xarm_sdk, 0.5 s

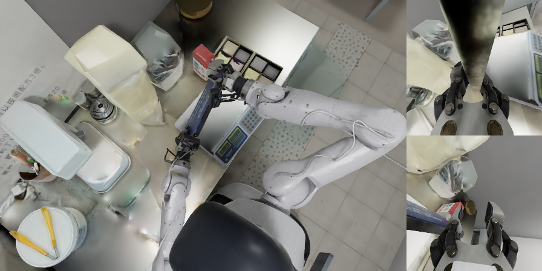R 424 -451 399, 98 -2 -22, 19 -40 90, 52. L 392 -257 220, 39 -91 -17, -88 -31 -37, 13. Camera 201 -83 1214, 13 -18 -98, -82 -57 0
right.set_servo_cartesian([423.6, -451.0, 398.9, 103.5, -22.6, 83.8])
right.set_gripper_position(370)
left.set_servo_cartesian([392.0, -256.5, 219.7, -114.2, -65.9, -134.4])
left.set_gripper_position(89)

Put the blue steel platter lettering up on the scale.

right.set_servo_cartesian([450.0, -516.4, 406.8, 123.0, -38.6, 58.2])
right.set_gripper_position(504)
left.set_servo_cartesian([371.5, -250.0, 194.3, -94.7, -43.3, -156.5])
left.set_gripper_position(0)
